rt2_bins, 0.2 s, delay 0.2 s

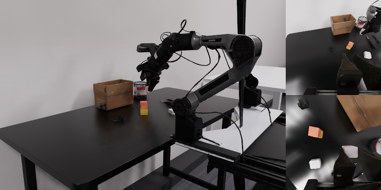R 402 38 104, 16 27 -95, 85 -52 0, 32. L 221 270 216, 73 -17 -66, -22 -97 0, 24. Camera -480 1046 392, 66 -72 -24, -73 -68 1

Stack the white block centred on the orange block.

0 120 141 130 129 126 123 255 128 128 128 128 128 128 193
